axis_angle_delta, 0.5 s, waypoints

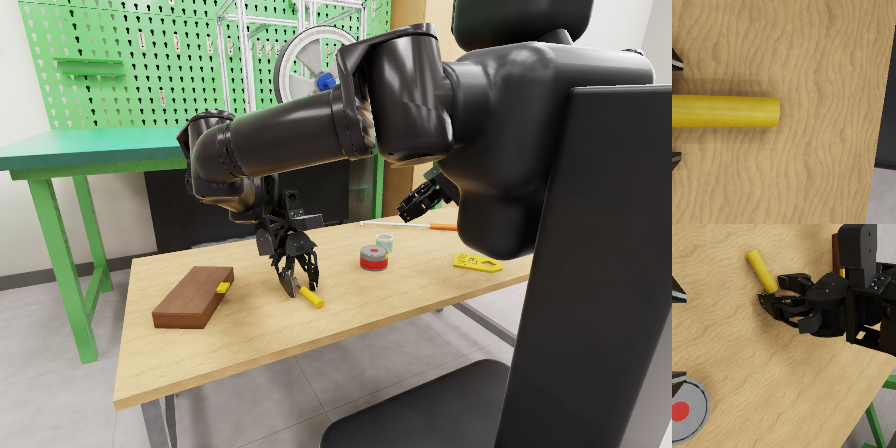R 300 -13 -131, 38 64 -67, 86 -50 0, 44. L 355 238 -306, -38 -6 -92, -15 99 0, 51. Camera -348 493 120, 85 -42 -33, -44 -90 0

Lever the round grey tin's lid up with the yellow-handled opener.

right position: 0.0 0.0 0.0; gripper: 4.3
left position: -0.1 0.0 0.3; rotation: -0.64 0.24 -0.73 0.2; gripper: 4.8
